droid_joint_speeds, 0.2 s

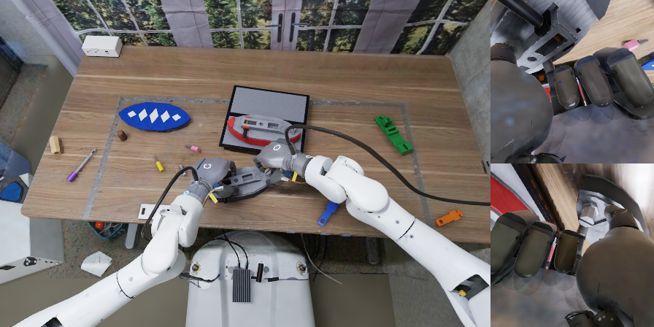R joints -42 -53 -41 -120 -44 1 33, 453 -60 63, 0 1 -100, -93 -36 0, 27, tips -66 -145 227, -65 -182 227, -31 -144 132, -12 -150 120, 3 -158 114. L joints 57 42 47 -131 55 44 -22, 435 36 58, 6 -26 -96, 98 21 0, 28, tips -67 146 221, -66 184 222, -29 146 128, -12 151 120, 5 160 111. Camera 121 -9 855, 42 1 -91, 0 -100 -2

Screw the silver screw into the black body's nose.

[0.59, -0.01, -0.18, 0.76, 0.21, 1.42, -0.29, 0.69, 0.000, 0.000, 0.000, 0.000, 0.000, 0.000, 0.000, 0.000, 0.000, 0.000, 0.000, 0.000, 0.000, 0.000, 0.000, 0.00, 0.00, 0.00, 0.00, 0.00, 0.00, 0.00, 1.00, 0.000, 0.000, 0.000, 0.000, 0.000, 0.000, 0.000, 0.000, 0.000, 0.000, 0.000, 0.000, 0.000, 0.000, 0.000]
